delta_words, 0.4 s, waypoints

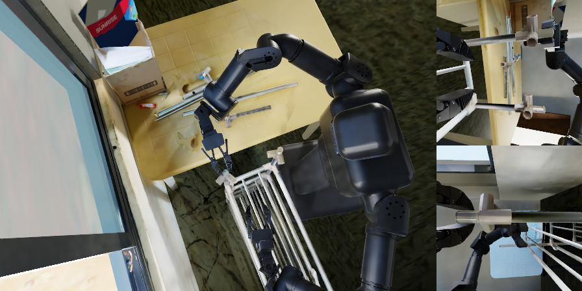R 21 1145 201, 37 18 -91, 93 -2 37, 23. L 148 1285 82, -13 19 97, 99 0 13, 50. Camera 1382, 0 97 25, 100 0 0

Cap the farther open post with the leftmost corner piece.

R right 1 down 16 near 2 tipnear 1 ccw 1 close 23 L right 0 close 1
